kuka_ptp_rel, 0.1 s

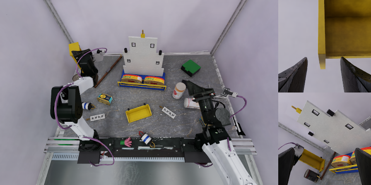R joints 14 18 12 19 5 57, 252 -228 286, 96 14 23, 27 -50 -82, 84. L joints 0 101 60 41 -32 91, 493 432 271, 84 55 -1, -2 0 -100, 44. Camera -108 16 857, 49 3 -87, 1 -100 -3

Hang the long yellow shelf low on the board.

R: PTP_REL {A1 -0.01, A2 -0.29, A3 0.05, A4 -0.70, A5 -0.26, A6 0.03}
R: GRIP(84.0)
L: PTP_REL {A1 0.86, A2 2.01, A3 2.78, A4 -0.86, A5 0.79, A6 -0.24}
L: GRIP(44.2)
